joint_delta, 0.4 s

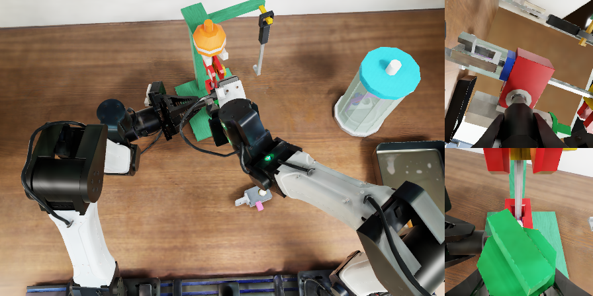R joints 39 91 49 9 18 10, 382 -3 169, 82 28 -50, 33 -94 2, 33. L joints -6 122 44 79 65 -112, 399 60 146, 34 -94 1, 36 14 92, 22. Camera -1 5 890, 36 0 -93, -4 -100 -1

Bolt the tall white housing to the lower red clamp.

R500500500500500500467 L487506510500485496478
